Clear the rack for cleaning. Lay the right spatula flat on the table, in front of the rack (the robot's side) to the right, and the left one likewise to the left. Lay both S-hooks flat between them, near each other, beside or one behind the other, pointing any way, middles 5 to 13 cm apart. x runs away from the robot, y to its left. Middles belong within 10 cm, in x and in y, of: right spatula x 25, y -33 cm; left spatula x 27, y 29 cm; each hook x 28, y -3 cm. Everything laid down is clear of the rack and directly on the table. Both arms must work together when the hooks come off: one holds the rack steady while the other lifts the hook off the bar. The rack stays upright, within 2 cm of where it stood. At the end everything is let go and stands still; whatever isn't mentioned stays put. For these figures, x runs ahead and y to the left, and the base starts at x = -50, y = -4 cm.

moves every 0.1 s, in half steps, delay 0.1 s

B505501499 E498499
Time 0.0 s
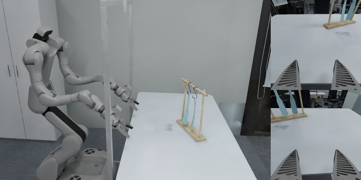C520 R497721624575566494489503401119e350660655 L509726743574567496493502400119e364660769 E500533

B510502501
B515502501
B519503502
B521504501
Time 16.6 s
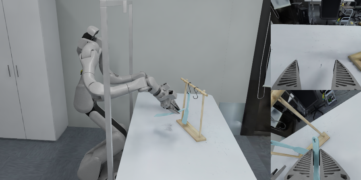C520 R579689640563570534478558422019e444639602 L595726757574567501499502400119e448660774 E500533

R469542460509530507490
R472540474507522508490
R470540476507522508490e464504494
R471540460509530507490e458504495
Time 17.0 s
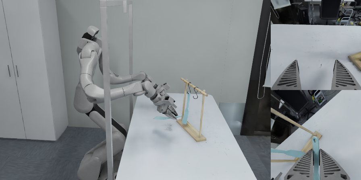C520 R575695633565571527463561430019e436642603 L595726757574567501499502400119e448660774 E500533

R474536468505522508490
R472536470507522508490
R471540460509530507490
R474536474507522508490e474498496
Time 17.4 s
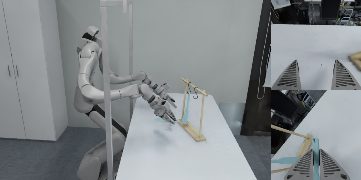C520 R570702625566573518448562441019e430643603 L595726757574567501499502400119e448660774 E500533

R474536472506522506490e473494492
R471538452507530508490
R474532470506522506490
R476532474506522506490
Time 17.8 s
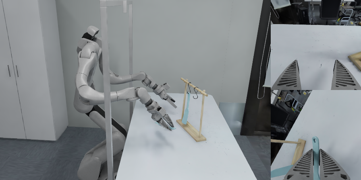C520 R566709617565575510435562455019e425644604 L595726757574567501499502400119e448660774 E500533

R471542460509530507490e482500499
R478530469506522506490e487488487
R476530466504522506490
R471538456507528508490
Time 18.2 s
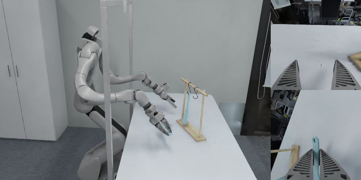C520 R562715611563578503426561471019e422645604 L595726757574567501499502400119e448660774 E500533

R474534472507520508490
R476534468506524506490e496494494
R471540456509532507490e496494494
R479526461504522506490
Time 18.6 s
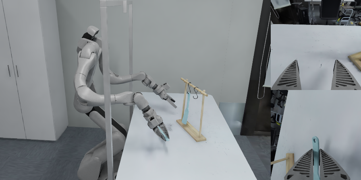C520 R556723604559581496420558488019e421646605 L595726757574567501499502400119e448660774 E500533

R482530469504520506490
R476548468506526506490
R482558475504518504490e506502502
R493556488502508502490e508496493
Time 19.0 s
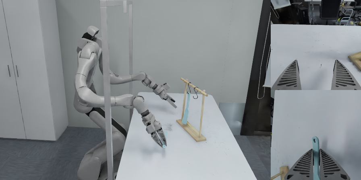C520 R552731597555583491417555504019e421647607 L595726757574567501499502400119e448660774 E500533

R501526484
R503516492
R500520498
R500516502500500500516e505492492
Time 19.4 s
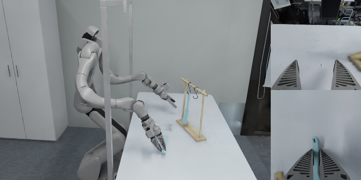C520 R551738595554583489417555506019e422647606 L595726757574567501499502400119e448660774 E500533

R500506504500498500516e505488486
R505490492498500500514
R502490498
R496478504
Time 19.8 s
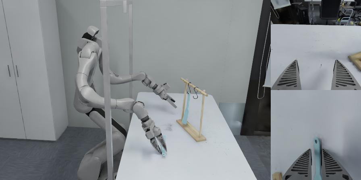C520 R551739595554584489416554506033e423645604 L595726757574567501499502400119e448660774 E500533

R492466505e492476472
R490470503e492472470
R492472497
R494486500
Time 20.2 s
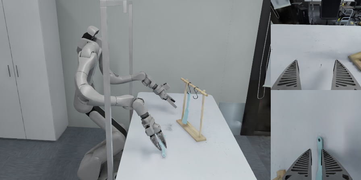C520 R551733595554584489416555506033e422642601 L595726757574567501499502400119e448660774 E500533

R496496500
R496500502
R496500502
hold
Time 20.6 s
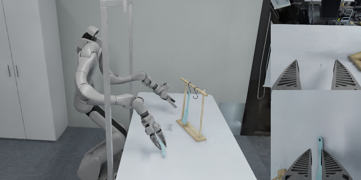C520 R550732595554584489416555506033e422641600 L595726757574567501499502400119e448660774 E500533

hold
hold
hold
L497490484500502496460
L494480466499502490460
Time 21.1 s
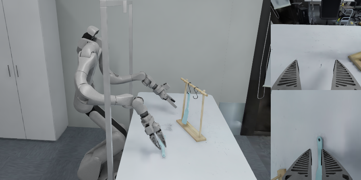C520 R550732596554584489416554506033e422641600 L595725756575566500499502400098e446660774 E500533

L488462437497504482460
L482450415496506476480
L480444405496506474491
L478444405496504474500
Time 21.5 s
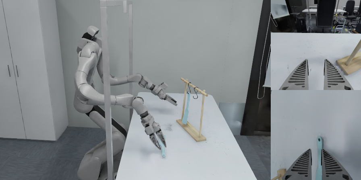C520 R550732596554584489416554506033e422641600 L593714739584554496495500400055e438662770 E500533

L478444405496504472500
L478444407496506472500
L478446407496506474500e472500494
L480446407496506474500e484500495
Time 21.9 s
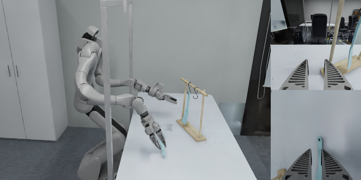C520 R550732596554584489416554506033e422641600 L591702721592537491491499400055e430663765 E500533

L486446409496506472500
L490444410498506472500
L504442408496506472500
L518438407496506472500
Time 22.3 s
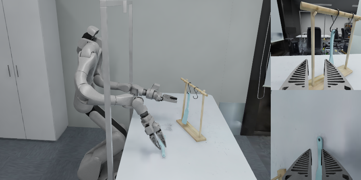C520 R550732596554584489416554506033e422641600 L588690701597518486486499401055e430662763 E500533

L521444418496504476500e561494484
L522450432497504480500e563492490
L518470467499502488500
L509484487500500494500
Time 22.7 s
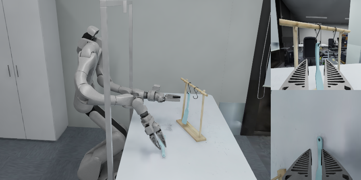C520 R550732596554584489416554506033e422641600 L592679685598503483483500402055e439662759 E500533

L502494496
L500496496
hold
hold
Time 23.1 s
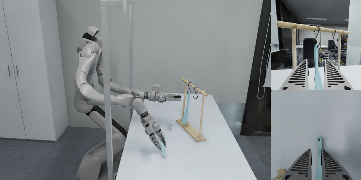C520 R550732596554584489416554506033e422641600 L593678684598501483483500402055e442661759 E500533

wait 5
L512500497
L524502496
L526500496
L528500496
L530500496e540492505
